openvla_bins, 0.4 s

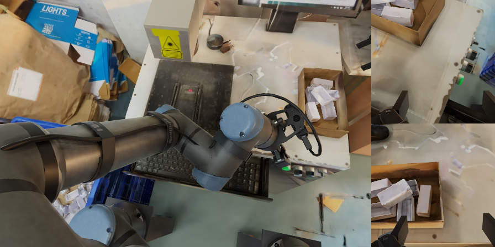R 567 -216 726, -59 25 77, 17 -89 42, 88. L 283 59 667, 59 21 78, 24 88 -41, 87. Camera 755, -9 -40 -91

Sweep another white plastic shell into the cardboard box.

done
